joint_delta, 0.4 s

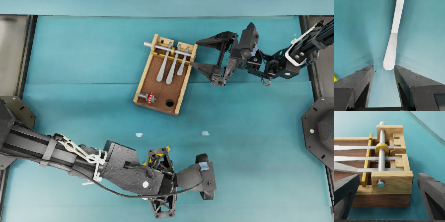R joints -41 30 51 -25 -73 5, 225 -83 50, 30 94 -14, 95 -30 0, 60. L joints -18 30 1 4 53 -26, -127 6 18, 2 -12 -99, -99 -12 -1, 22. Camera -134 -1 685, 28 1 -96, 1 -100 0

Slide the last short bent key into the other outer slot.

R500500500500500500499 L502477470508469593501
